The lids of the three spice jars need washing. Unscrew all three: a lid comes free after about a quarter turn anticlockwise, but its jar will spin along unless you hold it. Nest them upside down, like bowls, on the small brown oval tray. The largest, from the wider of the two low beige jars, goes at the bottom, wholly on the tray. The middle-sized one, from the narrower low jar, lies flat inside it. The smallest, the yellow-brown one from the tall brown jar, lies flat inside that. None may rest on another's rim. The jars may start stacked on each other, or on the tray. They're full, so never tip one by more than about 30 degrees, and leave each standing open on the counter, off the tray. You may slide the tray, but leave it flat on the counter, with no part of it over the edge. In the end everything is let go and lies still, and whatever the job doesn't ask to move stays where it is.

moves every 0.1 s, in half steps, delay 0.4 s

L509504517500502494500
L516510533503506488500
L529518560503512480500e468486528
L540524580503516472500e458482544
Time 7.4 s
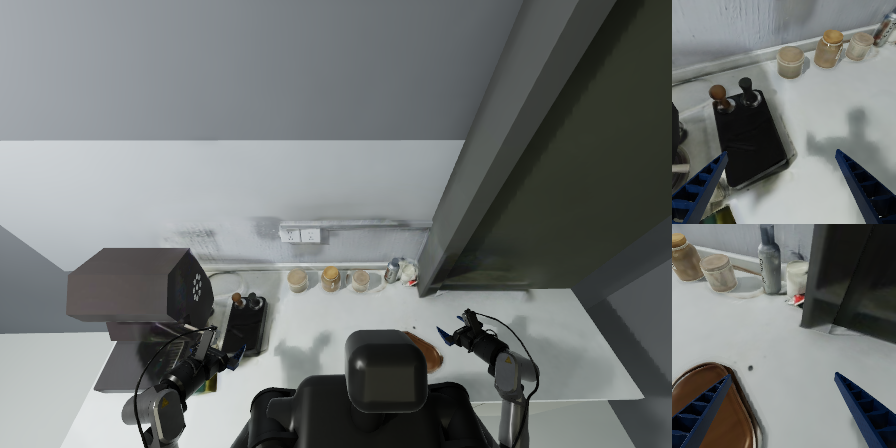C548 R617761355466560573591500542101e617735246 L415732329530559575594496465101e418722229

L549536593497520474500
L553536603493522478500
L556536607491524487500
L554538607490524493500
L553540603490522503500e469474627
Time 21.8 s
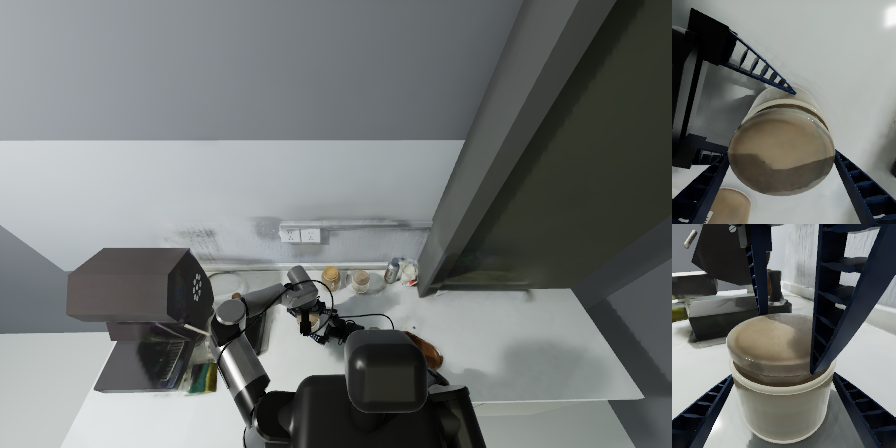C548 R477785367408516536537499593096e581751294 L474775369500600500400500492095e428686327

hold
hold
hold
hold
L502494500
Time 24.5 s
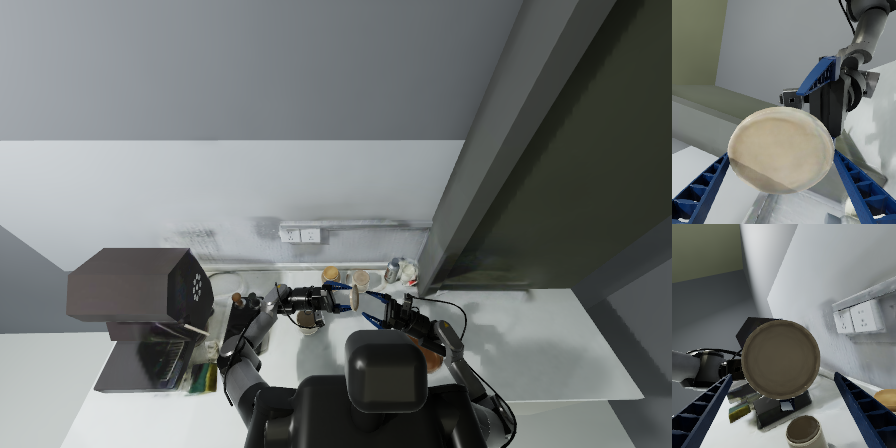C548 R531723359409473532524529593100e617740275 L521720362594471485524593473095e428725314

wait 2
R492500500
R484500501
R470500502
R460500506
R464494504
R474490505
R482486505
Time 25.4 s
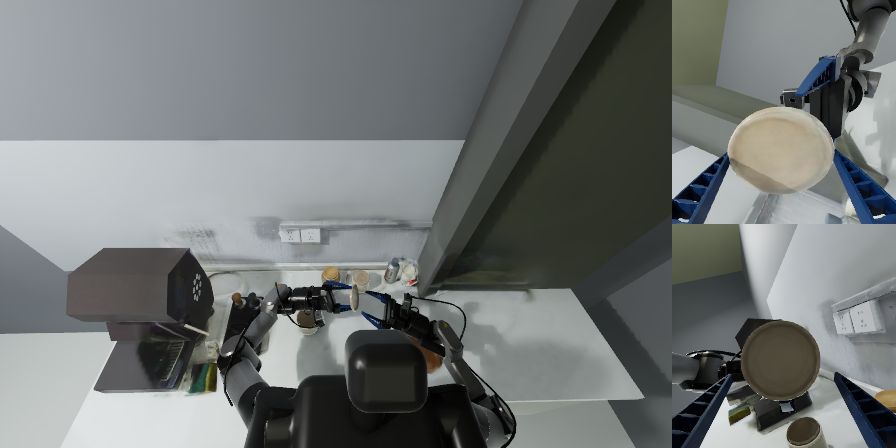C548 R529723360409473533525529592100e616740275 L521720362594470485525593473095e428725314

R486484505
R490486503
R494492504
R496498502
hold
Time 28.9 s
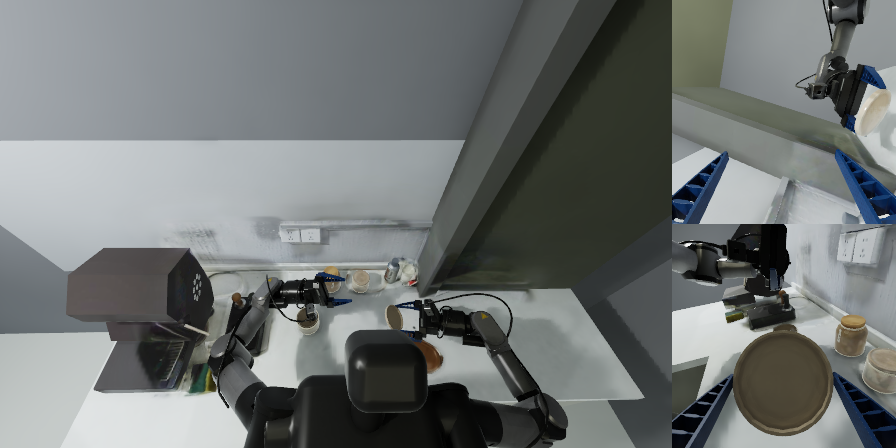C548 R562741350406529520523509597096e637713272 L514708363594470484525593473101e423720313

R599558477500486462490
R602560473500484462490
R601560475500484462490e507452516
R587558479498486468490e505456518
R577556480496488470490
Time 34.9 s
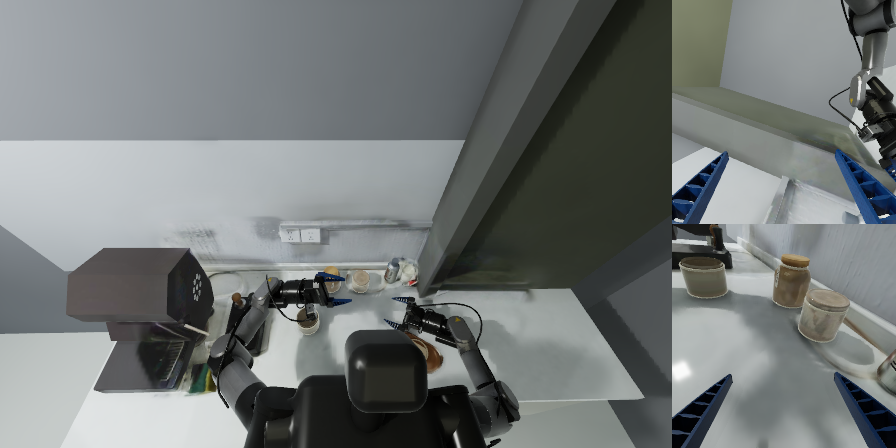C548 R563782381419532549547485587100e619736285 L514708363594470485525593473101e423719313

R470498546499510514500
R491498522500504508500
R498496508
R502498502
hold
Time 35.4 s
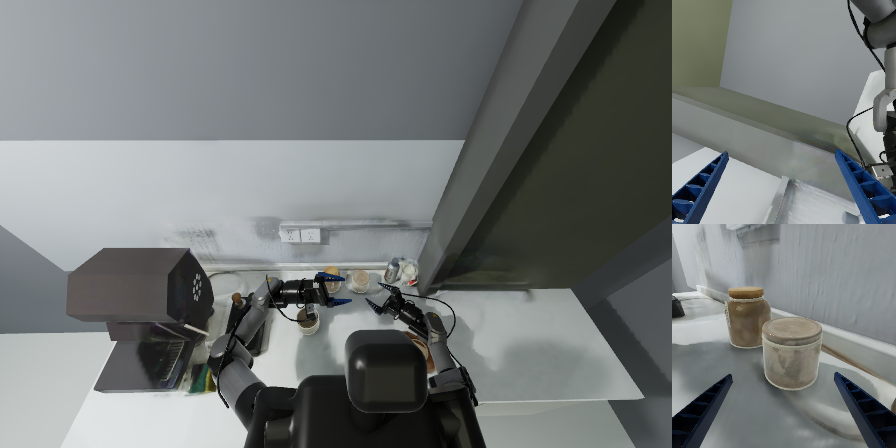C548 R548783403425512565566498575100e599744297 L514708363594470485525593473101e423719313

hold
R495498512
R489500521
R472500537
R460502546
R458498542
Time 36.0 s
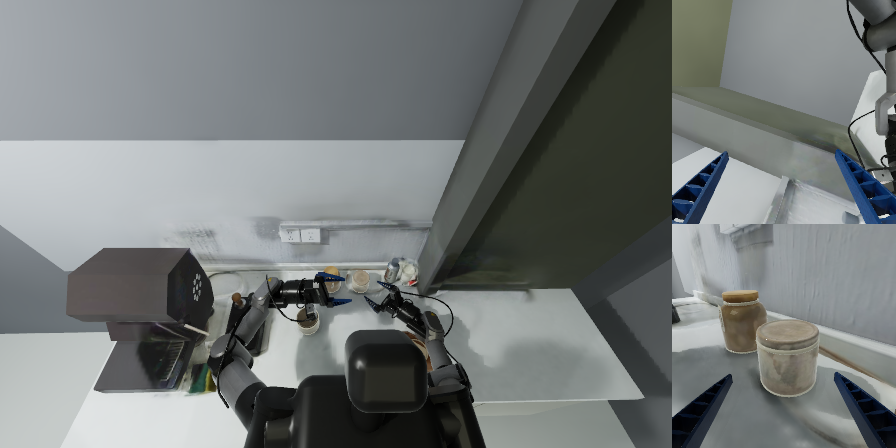C548 R547783405426511566566500575100e595744301 L514708363594470485525593473101e423719313

R464496536
R479498523
R487494515e485488517
R496496508e498502498
Re505510488
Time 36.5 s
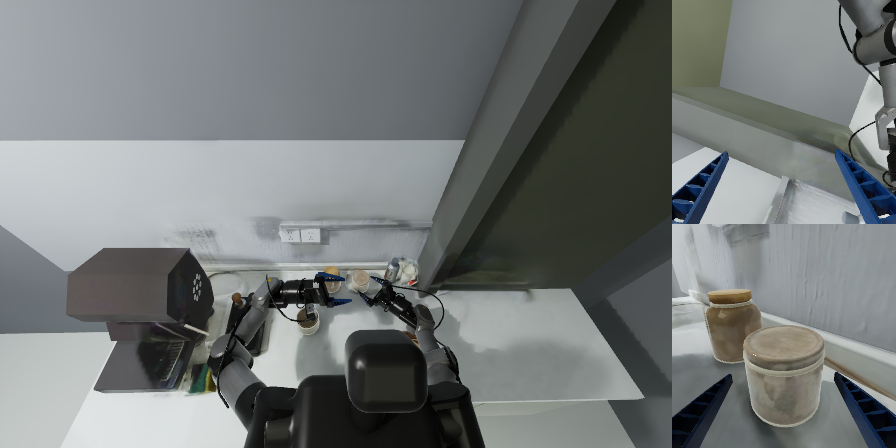C548 R540785413426511566566499575100e587739313 L514708363594470485525593473101e423719313

R500500500500500500471e509516484
R502500500500500500471e509516482
R502500500500500500483e509516482
R500500500500500500489e509516482
R500500500500500500489e509518482
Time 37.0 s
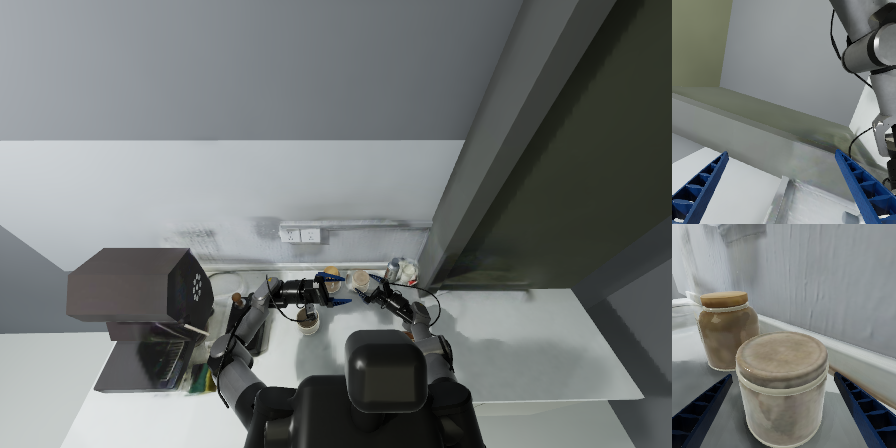C548 R537784416426510566567500575095e582733320 L514708363594470485525593473101e423719313

R502500500500500500489e509518482
Re509518482
Re509518480
Re509518480
Re509518480
R500494498 L498508496512502507500
R500486496 L499518490523504513500
R493482478500498498490e544564416 L497534484543508526500
R487480451504494498490 L497546476558512535500
R474490421502490500490 L495548474568518538500
R469496402502488500490 L495552472572524538500
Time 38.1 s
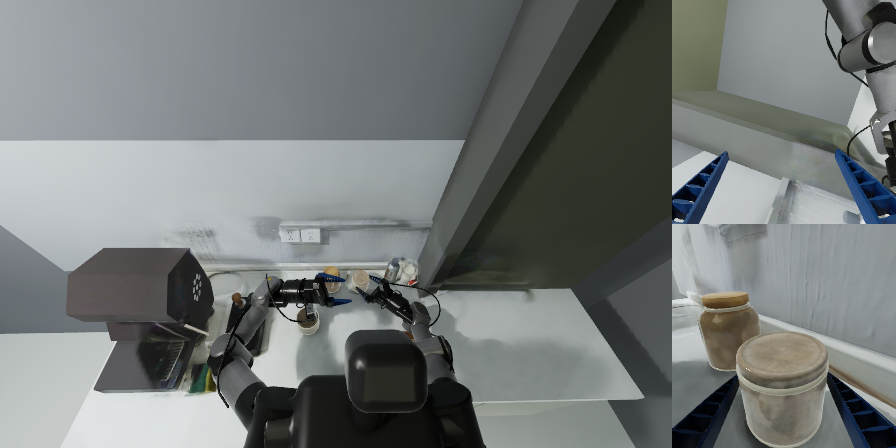C548 R537784416426511566567501575084e583735317 L514709363595474482522595478101e422718314

R466502390502486500490 L495552472572528538500
R466502390500486500490 L493554472570532536500
R467500398500486500490 L493552472564536533500
R469498402500486500490 L495550474560536531500
R467498400500488500490 L495554474562542531500
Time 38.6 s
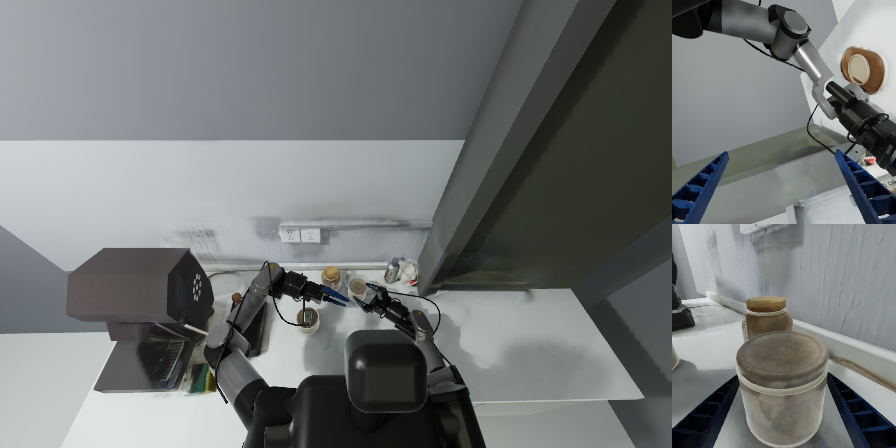C548 R531781400421510561561499579084e593747296 L513722357592521466492593535101e422707319

R466498394500486500490 L493558474562546533500
R465500396498486502490 L493558474556550533500
R467500402498488502490e501502434 L495556474552550531500e517456517
R465498398500488500490e498500432 L495560472550556531500e527454521
R463494396500486502490 L491564474550560535500
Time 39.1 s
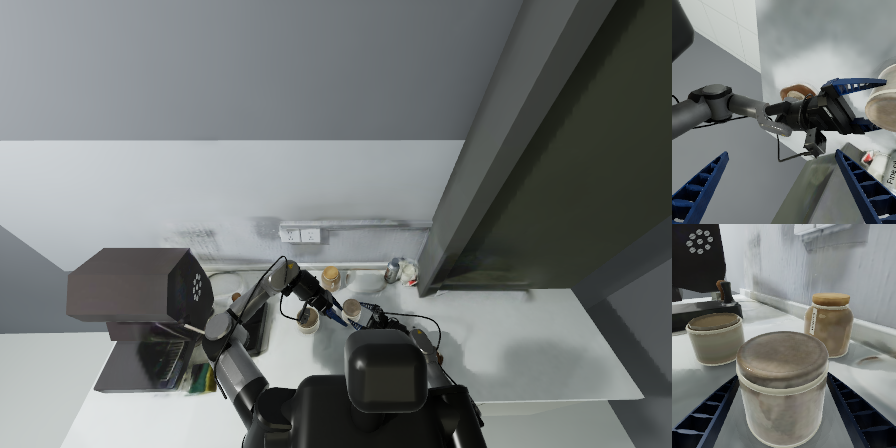C548 R523781374415511551551499586084e599750278 L511737350566567466490553584101e423697323

R465498404500488502490 L493568472546564538500
R470504414500488502490 L496572466542570540500
R481510445500492502490 L495560472532560532500
R489512471 L497546478523546525500e555470521
R496508492 L497526490513526515500e537462512
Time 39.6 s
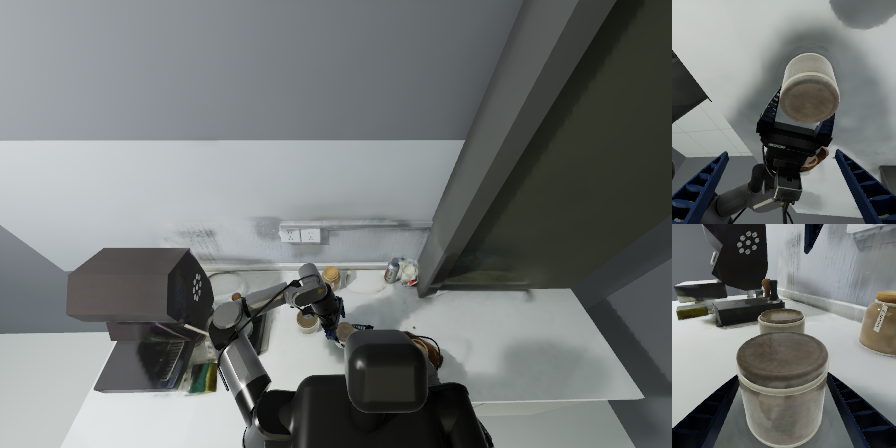C548 R514781348409511541541499591084e600750263 L509753344527595483528509596101e430688328

R496502496 L498512496506512508500
L498504500
Le504490500
Le502490500
hold
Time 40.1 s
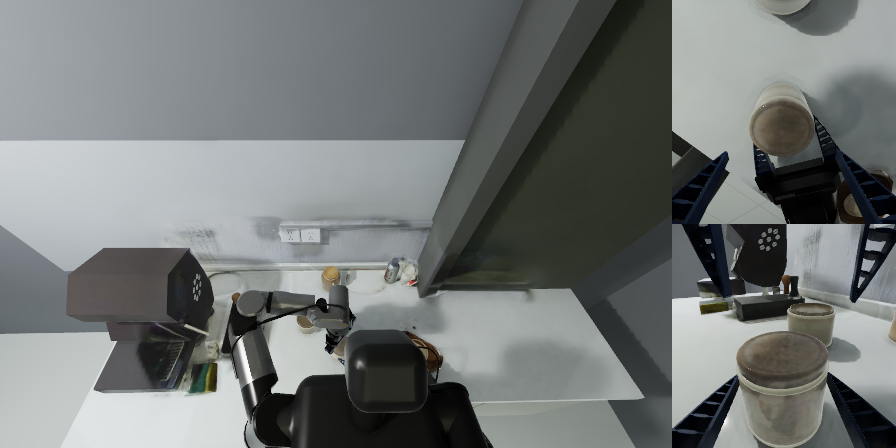C548 R511784338408511537537499593084e599749257 L509765339501600500563499578101e442683334

hold
hold
L500512500
L502522498
L502542496
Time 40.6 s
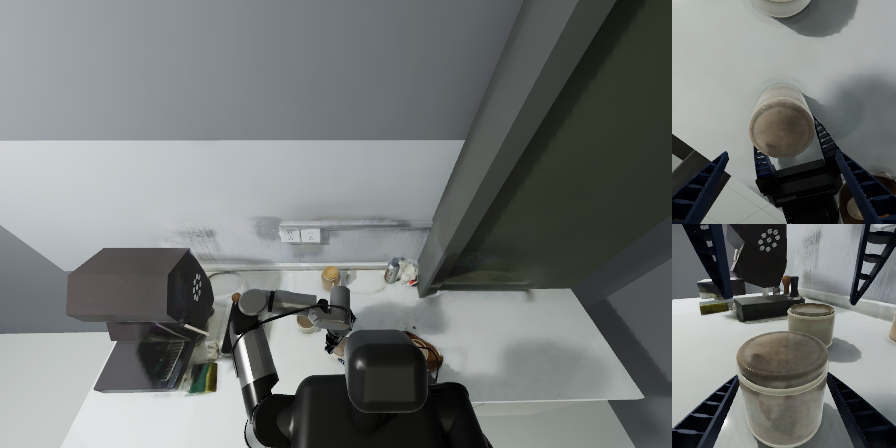C548 R511784338408510537537499593084e599749257 L508765339500600500564500577101e444682334

L504556494e514508505
L502550492e514502505
L498534498
L500520500
L500514498
L502508498
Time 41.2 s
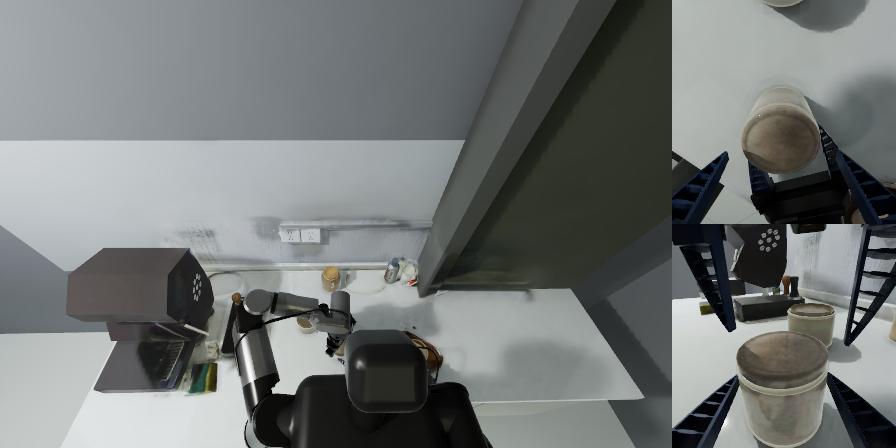C548 R511784338408510537537499593084e599749257 L509774338500600500563500577101e445684335

L502504498
L502504498500500500470
L500502498500500500470
L500502498500500500482e502492500
L502502498500500500489
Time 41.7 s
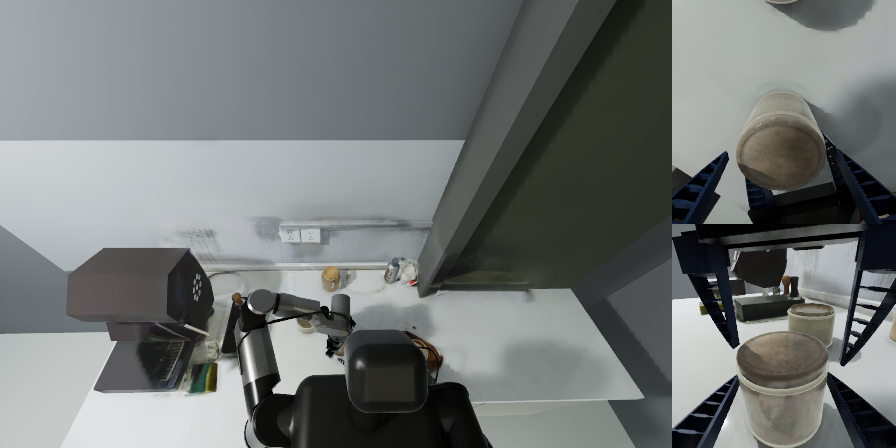C548 R511784338408510537537499593084e599749257 L509778339500600500563500577101e446685335

L502502498500502500489
L500502498500500500489
L500502498500490500490
L502502498500480498490
L502502500500458498490
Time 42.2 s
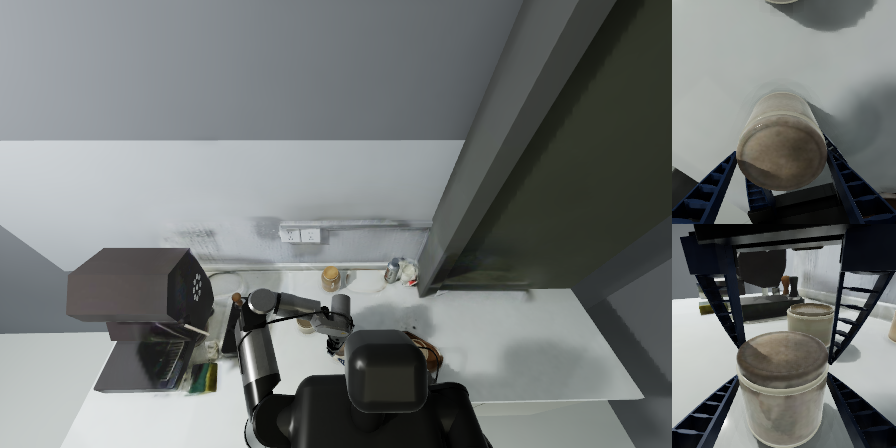C548 R511784338408510537537499593084e599749257 L509778339500600501563500577083e447684335

L502502500500442500490
L502500500500430500490
L502500500500422500490
L502500498500416498490
L502500498500412498490
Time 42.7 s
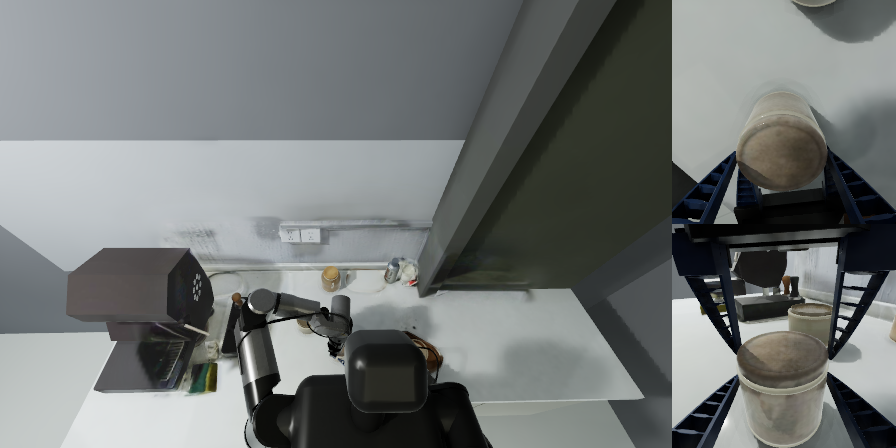C548 R511784338407510536537499593084e599749257 L509778338500600501543499590083e447684335

L502500496498412500490
L502500496498412500490
L502500496500416500490
L502500496500422500490
L502496496500448500490
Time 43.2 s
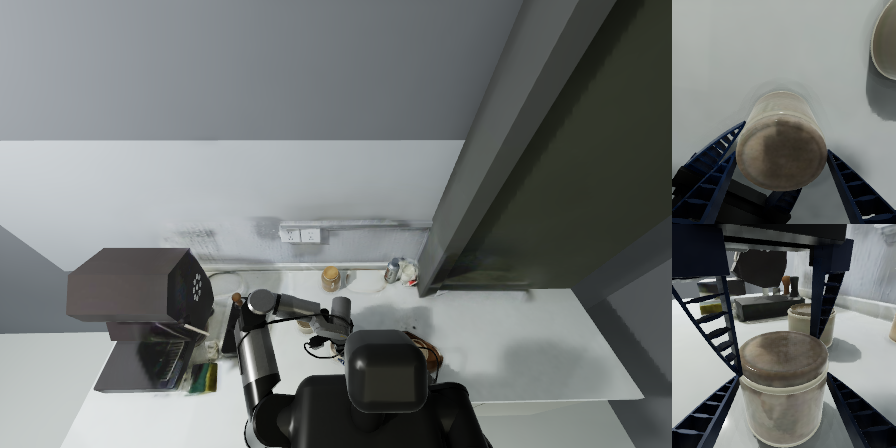C548 R511784338408510537537499593083e599749256 L509778339500600501465499594083e446685335

L504490496500470500490
L504486496500486500490
L504484496e504470500
L504488496e504474500
L498496502
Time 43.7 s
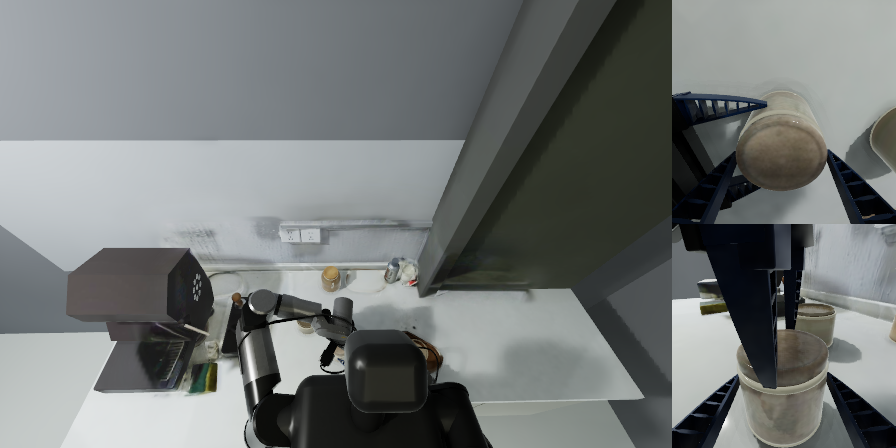C548 R511784338407510536537499593083e599749256 L509777339499600500414499552083e447686335

hold
hold
hold
hold
R500500502500500500518 L500488502496500496490
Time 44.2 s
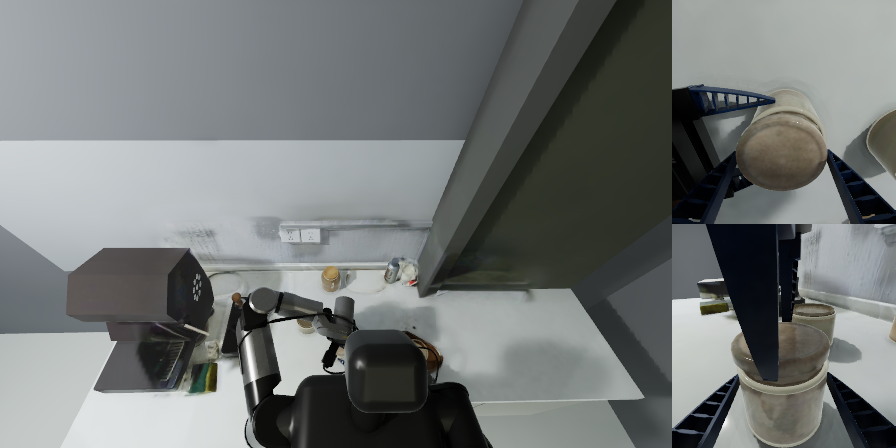C548 R511784338407510537537499593083e599749257 L510775338499600500413499549083e448682335

R500500502500500500518 L500474504494500494490
R500502500500500500513 L509444517481492477490
R502504498 L517420525468488462490
R514498495 L518408543459480448490
R524494491 L522406543451478437490
R553482481 L520410545450476431490
R574470472 L518416543452476427490
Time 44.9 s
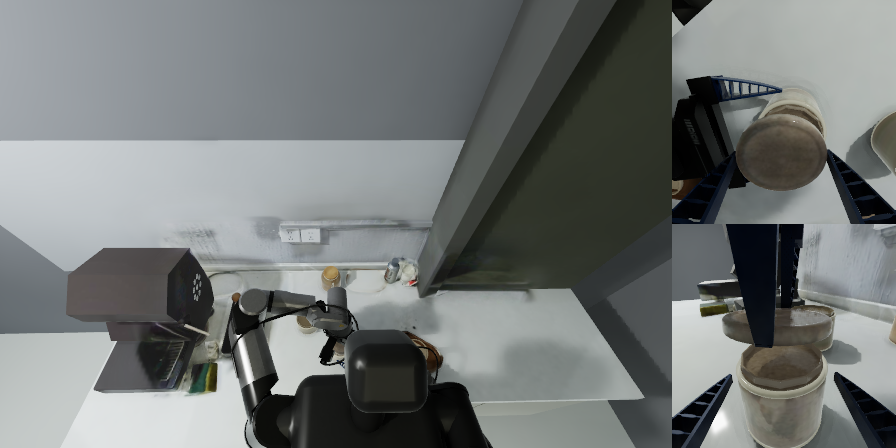C548 R510783338407510536537499593100e600749256 L510767339510599489413514547083e441682333

R569452490496500504500 L516426541458476428490
R554434509493500512500 L514432541460474428490
R534414532495500518500 L516436537464474428490
R522406543493498520500 L514440537468472428490
R513400551493496522500 L514442537472470426490
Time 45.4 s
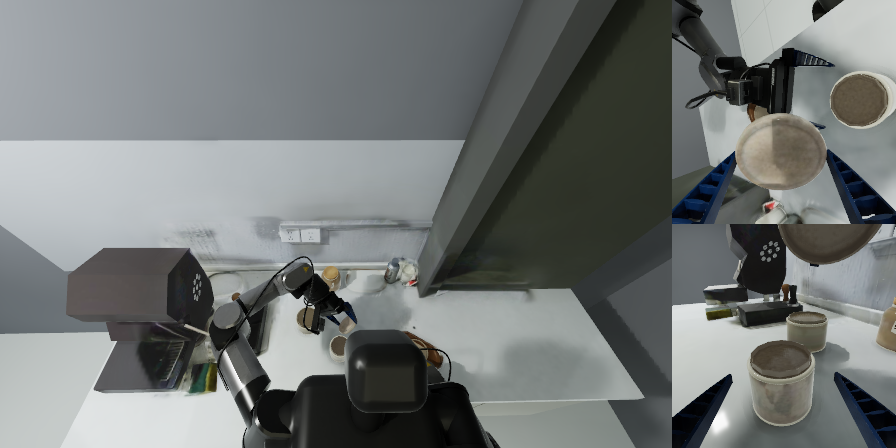C548 R521776335407508536537501593100e606745253 L516743349566563460436576514082e428693326

R513400553495496522500e504506544 L514444539474466427490
R513400553495496522500e500508544 L510458531479472445490
R515396555495498524500 L507472520484480461490
R513400551495496522500 L503484512493488480490
R513404551495496520500 L502496502498496492490
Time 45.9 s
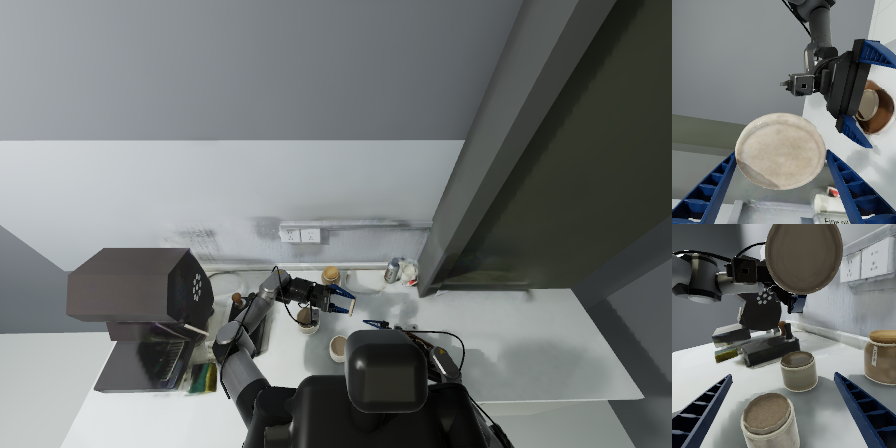C548 R528753344407493535534515593100e612743258 L520725359596495471499598480082e426714320

R510430541497498514500
R507456526497498510500
R505484512
R504498506
R502506502
